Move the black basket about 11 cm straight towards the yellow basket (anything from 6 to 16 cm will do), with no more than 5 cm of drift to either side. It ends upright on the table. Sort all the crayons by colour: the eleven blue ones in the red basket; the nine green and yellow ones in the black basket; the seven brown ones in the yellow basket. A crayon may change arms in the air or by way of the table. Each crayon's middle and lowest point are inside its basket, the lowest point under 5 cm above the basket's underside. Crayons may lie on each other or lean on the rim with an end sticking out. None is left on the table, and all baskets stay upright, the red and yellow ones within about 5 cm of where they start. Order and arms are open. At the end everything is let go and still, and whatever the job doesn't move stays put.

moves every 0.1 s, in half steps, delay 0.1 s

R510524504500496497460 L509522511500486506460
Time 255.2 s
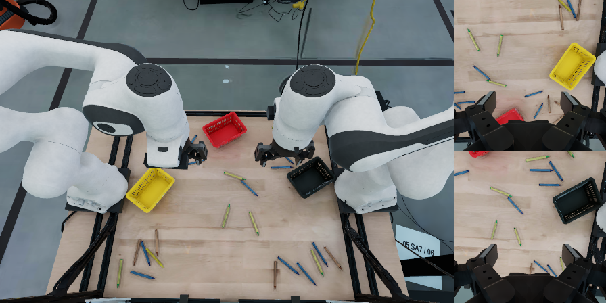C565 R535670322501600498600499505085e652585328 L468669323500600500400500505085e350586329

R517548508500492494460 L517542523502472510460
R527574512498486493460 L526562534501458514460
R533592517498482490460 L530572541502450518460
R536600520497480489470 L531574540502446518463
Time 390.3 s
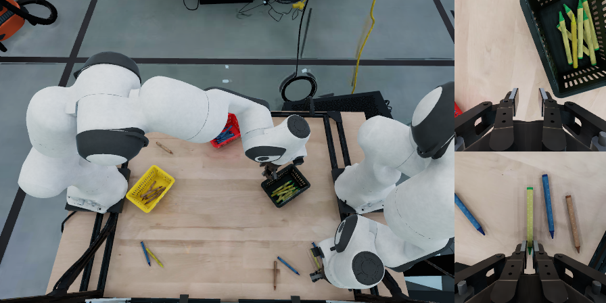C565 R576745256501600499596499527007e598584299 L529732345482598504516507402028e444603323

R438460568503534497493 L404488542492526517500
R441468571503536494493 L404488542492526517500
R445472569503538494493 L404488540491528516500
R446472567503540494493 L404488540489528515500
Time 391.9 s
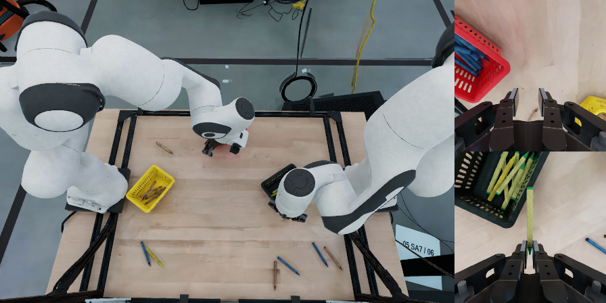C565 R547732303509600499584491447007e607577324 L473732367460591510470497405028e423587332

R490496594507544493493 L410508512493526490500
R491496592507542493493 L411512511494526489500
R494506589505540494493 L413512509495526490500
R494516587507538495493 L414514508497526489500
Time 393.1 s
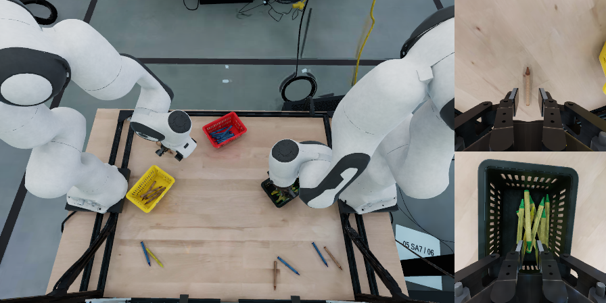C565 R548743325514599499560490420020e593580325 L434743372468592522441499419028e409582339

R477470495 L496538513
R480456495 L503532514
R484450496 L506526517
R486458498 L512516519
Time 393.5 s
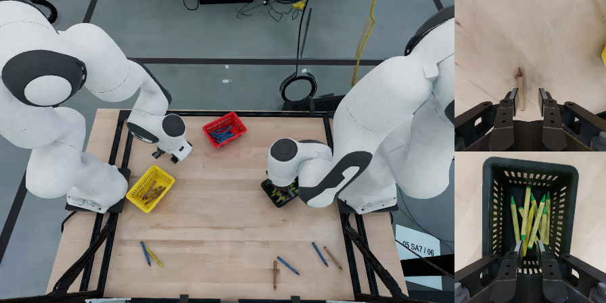C565 R546738325513599498560490421020e597579326 L431748371468592522440498420028e414584340

R490464499 L515512522
R494470500 L516508521
R496472502 L516508521
R497474503 L516508518
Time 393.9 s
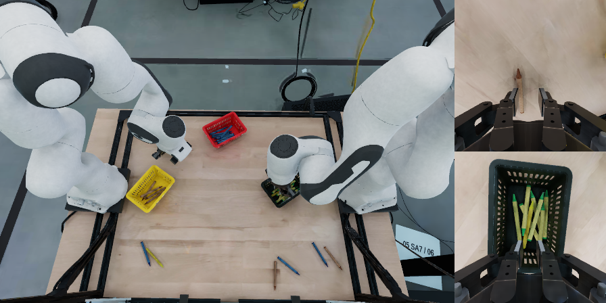C565 R545735324513599498560490421020e603578327 L431748372468592522440498420028e416585340

R496474504 L515508516
R497474506 L512508516
R497476506 L512510516
R497482506 L511508515
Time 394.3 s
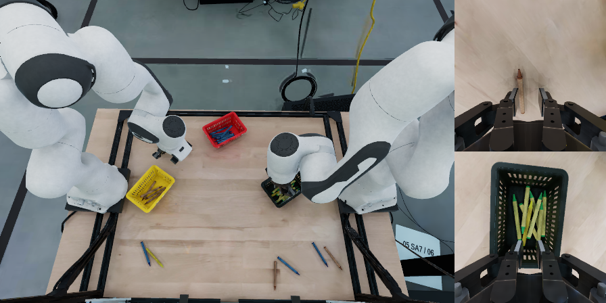C565 R545731324513599498560490421020e607577328 L432749372468592522440499420028e417585340

R497488506 L512508514
R499492504 L512508514
R500496506 L512506514
R499496504 L512504514
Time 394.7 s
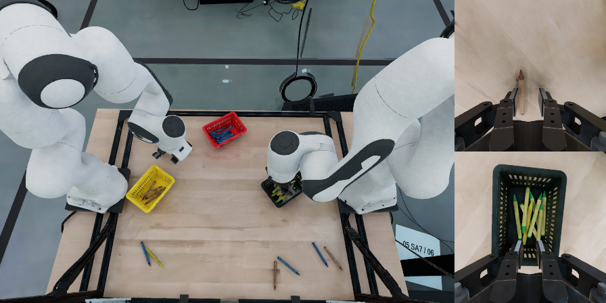C565 R545730325513599498560491420020e609577329 L432749373469592522440499420028e418585340

R497498503 L509502511
R496498499 L507502507
R494498497 L504500501
R496500496
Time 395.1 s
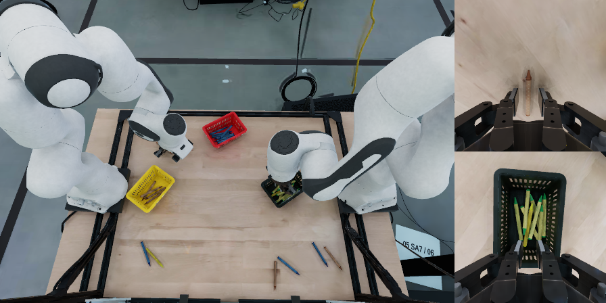C565 R545730325514599499559491420020e609577329 L433750375469593522441500420028e419586341

R496500496 L501500496
R497500497 L501500496
L501500496
hold
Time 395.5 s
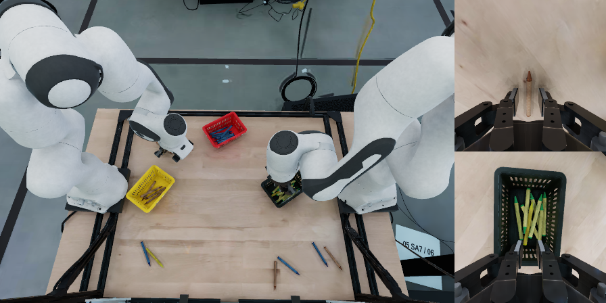C565 R545730325514599499559491420020e609577329 L433750374470593522440500420028e419586341

hold
hold
hold
R503494476499484501509 L497498500500498500472
R505486453497468503509 L497498500500498500472
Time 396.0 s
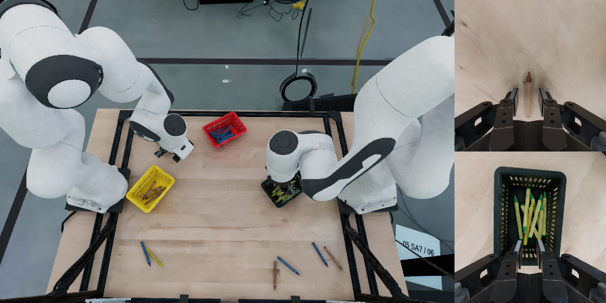C565 R545730325514599499559491420022e609577329 L433750374470593522440500420025e419586341

R507486433496454504506 L499498499500498500475
R509486422493446505500 L499498499500500500484
R512490422492442506500 L503486494500500500492
R516494423492442506500 L507474493500500500493
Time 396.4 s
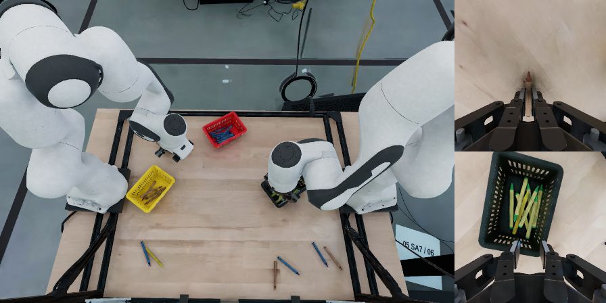C565 R545728314512599501577491436028e610577328 L433750374470593522441500420007e418586340

R517496426490442505500 L510450477497492500493
R517498426489442506500 L511428461496482502493
R514498429489444506500 L506418440492472500493
R511498429490444507500 L498416422489466500493
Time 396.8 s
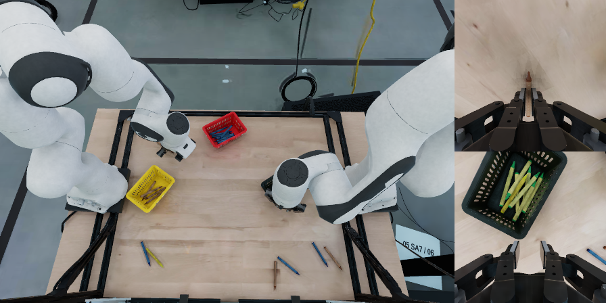C565 R547728304512599502592490461028e611577327 L436744372467592520448500415008e411583339

R508502429490444507500 L490420410486460503493
R508504429490442507500 L486424400485458505493
R507510430490442507500 L485434394485456505493
R503518432490442507500 L485442392486454506493
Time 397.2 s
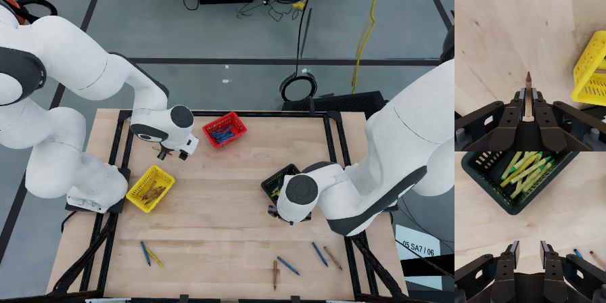C565 R549728294509600502599492489028e611577325 L435735361462592509468496405008e397579337

R503526432492444506500 L487460387486450509493
R501532433492444506500 L486472385489450512493
R501536433493444505500 L486484382491450513493
R501538433493442505500 L485490383491452516493
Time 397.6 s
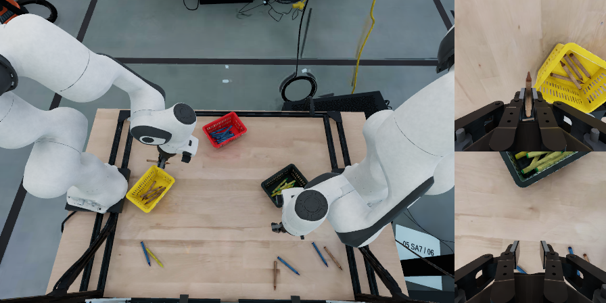C565 R550730285505600501598495517028e608577322 L434730347458590494493490401008e391578335

R501538431494442503500 L484502387492454517493
R500538429494442503500 L483512395494456519493
R500538426496442504500 L477540419495466517493
R501540425496444504500 L472562442496474516493
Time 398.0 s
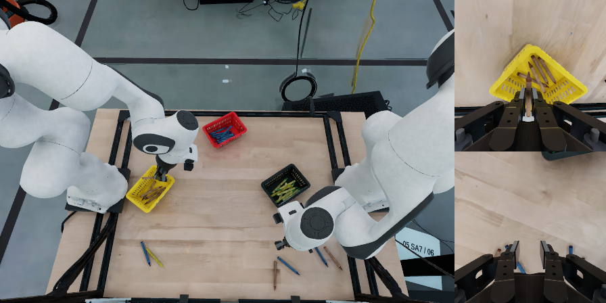C565 R551733276503600501590496544028e603579316 L433731332454587481516487402008e395579333

R501544422496442504500 L473572464498484511493
R501546422496442504500 L478574480500492506493
R498556431496446504500 L485554489500500503514
R497566441497450503500 L493532493500502500511
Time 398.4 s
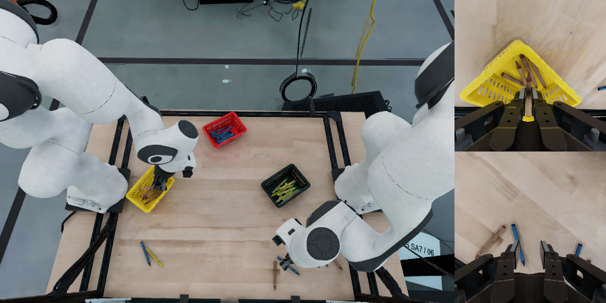C565 R552737265501600501575498567028e597581308 L429740329451584477525488404008e405580331

R497570459497466503500 L504506496499502499510
R496570475499480501500 L514486497
R495560485497488500500 L521468498
R493548490497492500500 L521456498
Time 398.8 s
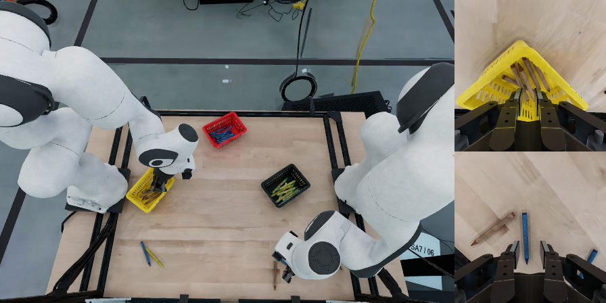C565 R553745261501600501565498576028e591585301 L429741329451585478524489404018e408581330

R491536492496494502500 L517448499
R490524493497496503500 L511456500
R491518495497496503500 L507458501
R493514496 L504464501
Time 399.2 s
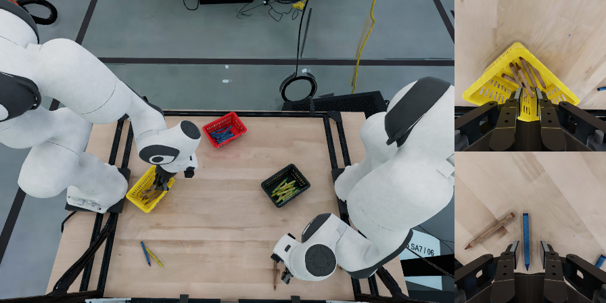C565 R552749261501600502565498576028e587588298 L431735329452585478523489403018e402580331

R494514495 L503466503
R497514494 L503466503
R496514496 L503466503
R497514494 L504466504
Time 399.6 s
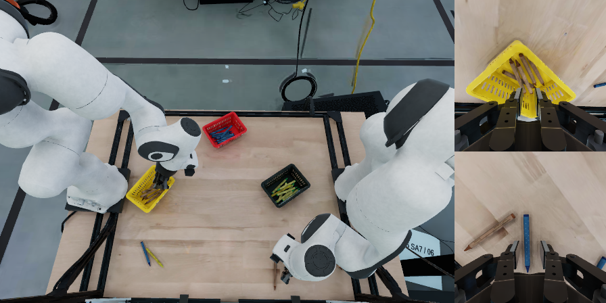C565 R552749261501600502565498576028e587588298 L432733329452585478524488404018e399579332

R494514495 L503470503
R494512495 L502476504
R494512495 L499482501
R497510494 L499484501
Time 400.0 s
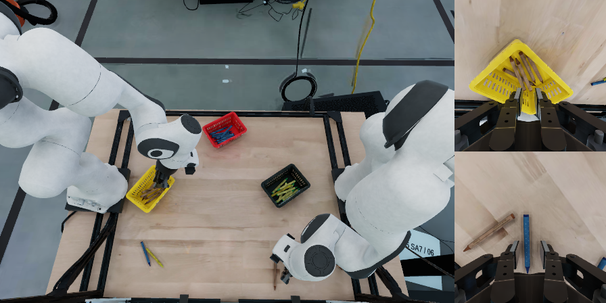C565 R552749261501600502565498576028e586589297 L433731329452585478524488404018e396579333

R497510494 L496486502
R497510497 L496488502
R499508499 L499488501
R499504499 L500492500
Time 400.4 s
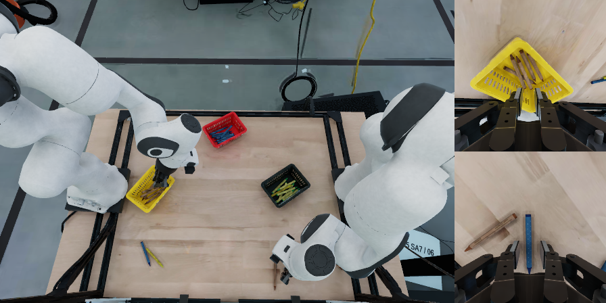C565 R552751260500600501564499577028e586589296 L432730330452585477524488404018e395578333

L501496499
hold
hold
hold
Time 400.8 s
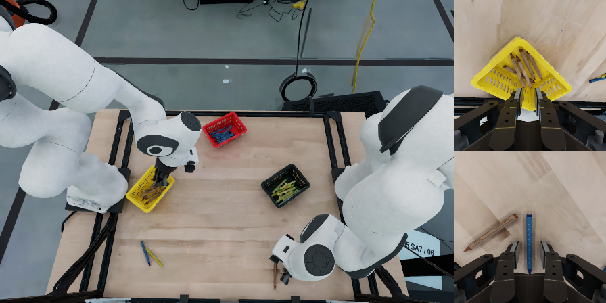C565 R552751260500600500564500577028e585590296 L433729330452585477524487404018e394578334

hold
hold
hold
hold
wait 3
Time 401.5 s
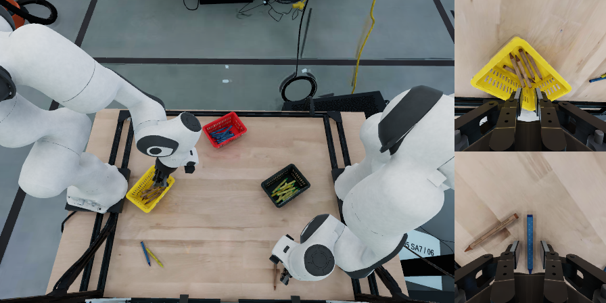C565 R552751260500600500564500577028e585590296 L433729329452585477524488404018e394578334

hold
R500496503500500500472 L512504478498508496500
R500494503500500500472 L525506455498514490500
R500496503500500500475 L538508432496522483500
R501496501500500500485 L549508414495526479500
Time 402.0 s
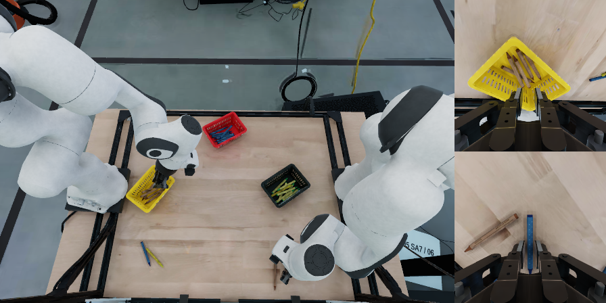C565 R552751260500600500564500577007e585590296 L434729326452586480518487402018e394578333

R500484503500500500493 L550510407493530475500
R500472503500500500493 L548510406493532475500
R486454525500496500493 L544512410493534475500
R474442546501494499493 L539514413493534475500
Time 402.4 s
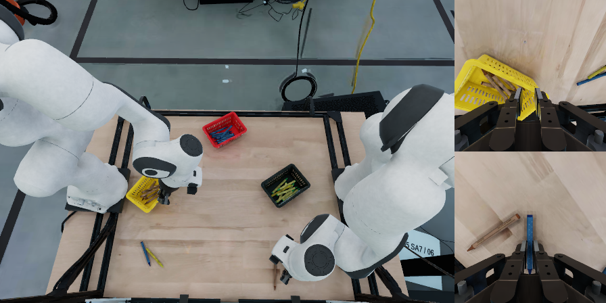C565 R551749260499600500563500578007e586589298 L440730313459590486502486401018e395578329

R474446552501494499493 L531514434493526480500
R470454565500492497493 L524516438494524483500
R471464573500490497493 L521518441494524483500
R472474575500488497493 L523518440494526483500
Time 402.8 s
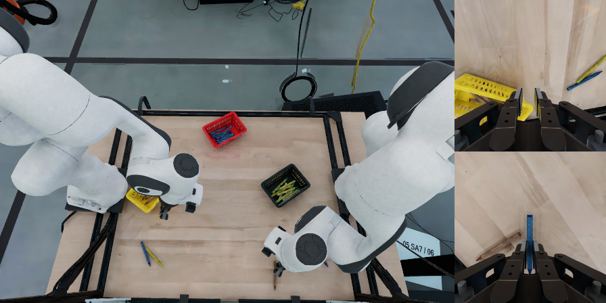C565 R543743268499600500560500580007e588585305 L443731304465593491487486402018e396578326

R468476579500488497493 L518518435495528482500
R465476579500488497493 L515518430496528483500
R466478575500488497493 L513518433495528485500
R466476575500486497493 L510518430495528485500
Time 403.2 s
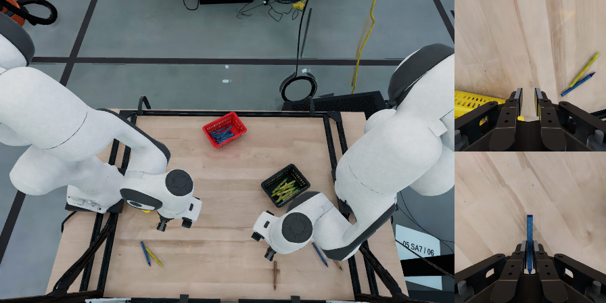C565 R536740280499600500554500584007e588584311 L444733295471595495473487405018e397579323

R467476578500486497493 L507520430497528486500
R468476574500486497493 L504520433497526486500
R465476577500486497493 L500520432497526486500
R461476578499486499493 L498520431499526486500
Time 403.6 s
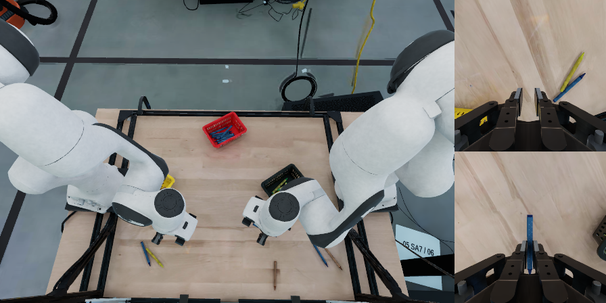C565 R529738293499600501546500589007e589582316 L443735286477597499458490410018e399579319

R461476575499486499493 L497518432499526486500
R459476577500484497493 L494518432501524487500
R459478577500484497493 L493518434502524489500
R461478572498484496493 L493518437502524489500
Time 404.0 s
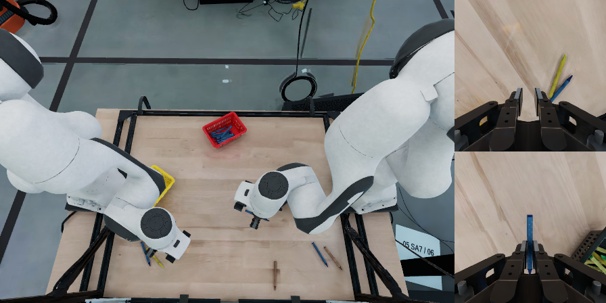C565 R523735303499600501539500592007e589582320 L441737278482598502448492415018e400580315

R461480575498484496493 L492520435502524489500
R461482578498484496493 L490520434502522489500
R461484575498486496493 L487522437502520489500
R462488577497486497493 L488530445502518491500
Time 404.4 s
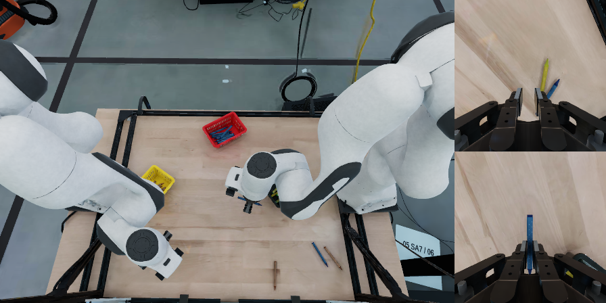C565 R517733316499600501531499595007e589582323 L439738270487599507438497422018e402581311

R462492580497484497493 L490538455501514493500
R465498577497484497493 L493544464500512494500
R465504579498484496493 L496544475498506496500
R464508581498484496493 L498542482
